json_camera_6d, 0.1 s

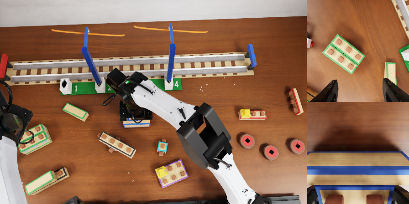R -60 55 919, -3 40 92, 100 -3 5, 63. L -386 63 716, -34 6 94, 36 -91 19, 48. Camera 899, 0 -37 -93
{"right": {"position": [-0.060, 0.055, 0.919], "rotation": [-0.050, -0.917, 0.396, 0.998, -0.033, 0.049], "gripper": 0.063}, "left": {"position": [-0.386, 0.063, 0.716], "rotation": [-0.866, -0.407, -0.292, 0.365, -0.912, 0.188], "gripper": 0.048}}

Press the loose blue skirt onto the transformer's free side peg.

{"right": {"position": [-0.057, 0.054, 0.922], "rotation": [-0.041, -0.924, 0.381, 0.999, -0.033, 0.027], "gripper": 0.022}, "left": {"position": [-0.385, 0.060, 0.714], "rotation": [-0.862, -0.411, -0.296, 0.374, -0.911, 0.176], "gripper": 0.049}}
